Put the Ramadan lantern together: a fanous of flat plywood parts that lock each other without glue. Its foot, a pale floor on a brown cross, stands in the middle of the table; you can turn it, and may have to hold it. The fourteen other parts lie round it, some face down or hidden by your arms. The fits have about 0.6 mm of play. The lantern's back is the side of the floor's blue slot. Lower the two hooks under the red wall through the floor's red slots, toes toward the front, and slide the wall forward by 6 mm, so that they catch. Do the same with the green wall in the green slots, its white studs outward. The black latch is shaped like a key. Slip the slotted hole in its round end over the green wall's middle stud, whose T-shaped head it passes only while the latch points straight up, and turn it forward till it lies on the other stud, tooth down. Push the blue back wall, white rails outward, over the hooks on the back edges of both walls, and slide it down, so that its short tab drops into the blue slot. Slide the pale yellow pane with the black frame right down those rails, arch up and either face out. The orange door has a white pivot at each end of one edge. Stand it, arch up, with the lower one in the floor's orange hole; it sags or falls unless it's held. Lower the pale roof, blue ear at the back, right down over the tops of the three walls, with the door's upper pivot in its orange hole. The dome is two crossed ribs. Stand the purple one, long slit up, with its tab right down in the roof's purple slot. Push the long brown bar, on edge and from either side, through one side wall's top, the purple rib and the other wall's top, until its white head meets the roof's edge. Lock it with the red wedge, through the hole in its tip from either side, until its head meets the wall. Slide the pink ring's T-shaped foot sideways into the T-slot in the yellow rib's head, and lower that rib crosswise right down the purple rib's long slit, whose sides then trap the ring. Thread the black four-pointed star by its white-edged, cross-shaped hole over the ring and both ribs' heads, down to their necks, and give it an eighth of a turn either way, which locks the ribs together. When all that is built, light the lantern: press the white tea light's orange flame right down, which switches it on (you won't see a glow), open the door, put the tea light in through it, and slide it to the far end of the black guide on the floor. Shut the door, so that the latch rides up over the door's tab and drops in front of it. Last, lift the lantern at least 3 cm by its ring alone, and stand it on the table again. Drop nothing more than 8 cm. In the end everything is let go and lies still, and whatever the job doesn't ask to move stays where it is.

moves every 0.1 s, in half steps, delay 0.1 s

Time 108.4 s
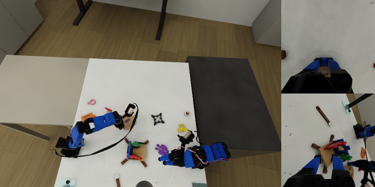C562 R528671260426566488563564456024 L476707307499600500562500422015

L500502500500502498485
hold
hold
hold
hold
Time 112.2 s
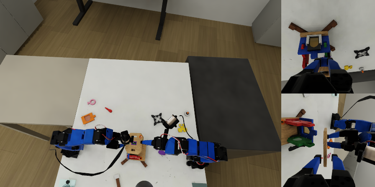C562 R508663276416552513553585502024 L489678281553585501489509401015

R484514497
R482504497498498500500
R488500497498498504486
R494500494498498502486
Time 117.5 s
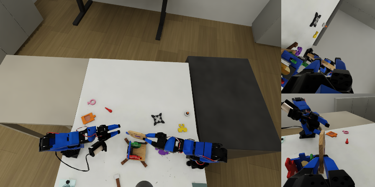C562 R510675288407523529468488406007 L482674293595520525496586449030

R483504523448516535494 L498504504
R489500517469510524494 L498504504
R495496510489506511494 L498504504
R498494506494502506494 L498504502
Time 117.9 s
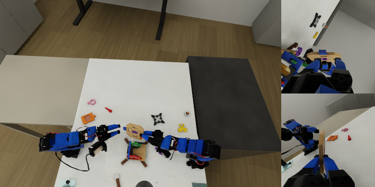C562 R507677291407515533464453419007 L482674293595520525495586449030

R498492504
R498494504
R498494504
R500496502
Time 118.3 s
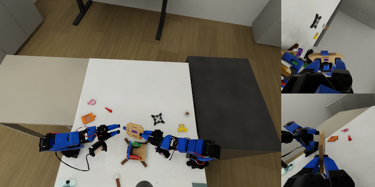C562 R507677291407515533464451420007 L481675294594521526495586449030

R500494502
R500496504
hold
hold
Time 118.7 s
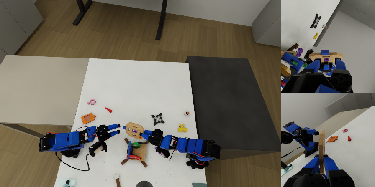C562 R507677292407514533464451420007 L481675294594521526495586449030

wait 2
L502502502498500500500
L502502502496498498500
L512504505496498494500
L522504509498498492500
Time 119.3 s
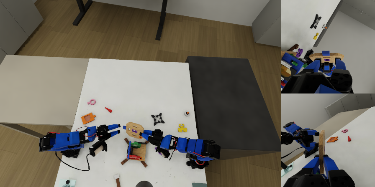C562 R507677292407514533464451420007 L482675294594520526496586450030

L524508509
L526502509
L518498505498500496489
L510498503498500496489
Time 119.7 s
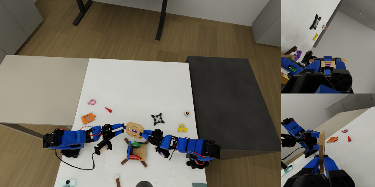C562 R507677292407514534464451420007 L486677295595519526497586449028

L506490504498498496492
L502490504
L502488504
L502488502500500498500
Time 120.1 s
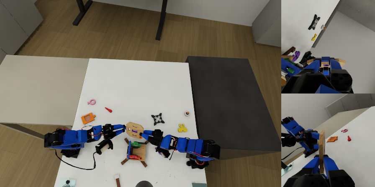C562 R507677292407514533464451420007 L487677296594519527498586449019

L502488502500500498481
L502492502500500498481
L502494502500500498485
L502494500498500498486
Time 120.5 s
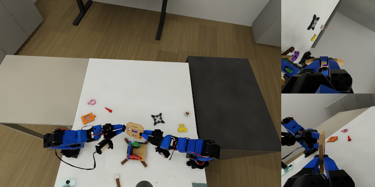C562 R507677292407514533464451420007 L487676296594519527498586449015

L502494500498500498486
L502494502
L502496500
hold
hold
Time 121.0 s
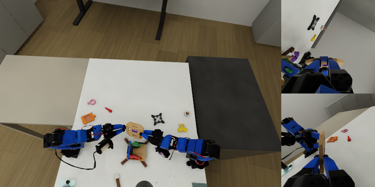C562 R507677292407514534464451421007 L487676296594519528498586449015

R498500496500498500514
R498498494500498500509
R497498490500496500506
R497502488
R501508490500496496500
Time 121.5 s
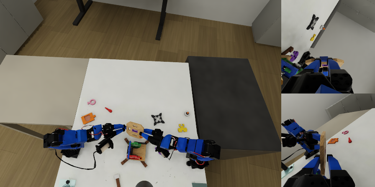C562 R507676292407512534465451420015 L487675297594518528498586449015

R507514490498498492500
R517510487498498494500
R525508485498498494500
R529508484498498494500
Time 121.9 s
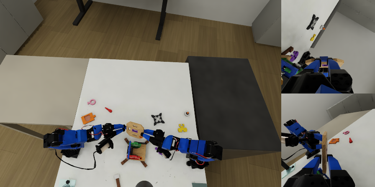C562 R509675291406511533466451420015 L487675297594518528498586449015

R529508484
R517510487498498494500
R508512492498498494500
R504510494
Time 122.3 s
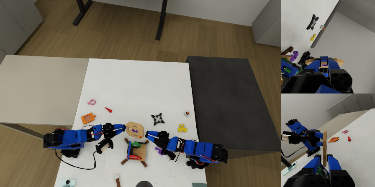C562 R514674289406512533466451420015 L487675297594518528498586449015

R502510492
R502510494
R502510494
R502510494
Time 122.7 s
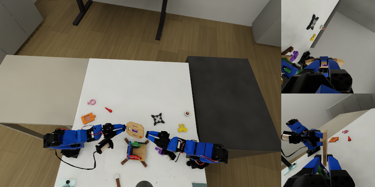C562 R514675289406512533465451420015 L487675297594518528498586449015

R500506496
R500504498
R500504498
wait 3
R500500498508498498500 L496506502496498500490
R502498498514498495500 L490514505488496503490
